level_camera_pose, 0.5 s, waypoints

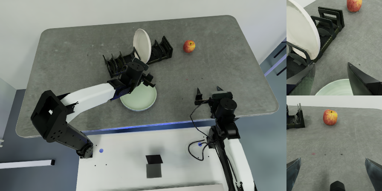R 310 730 417, -8 29 95, 100 -1 9, 94. L -1 675 492, 37 52 77, 82 22 -53, 46. Camera 831, -1 89 47, 100 1 0
R577683354492529595600499509094 L500669373537552577582522447046

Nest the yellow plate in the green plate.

R577682354 L504667389535544583593495463047
